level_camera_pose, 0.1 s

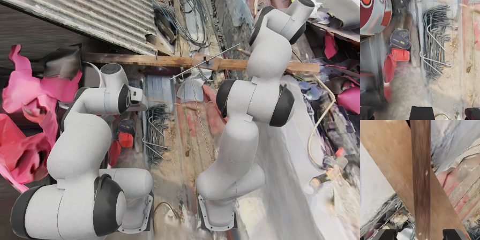R 442 690 794, -9 99 13, -65 4 -76, 41. L -240 798 519, -1 100 0, 100 1 3, 78. Camera 1216, 1 86 52, 100 -1 0
R611673448491599513435504424041 L440700380499600500600501503078

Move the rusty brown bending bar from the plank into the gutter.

R610681448491599514437505423042
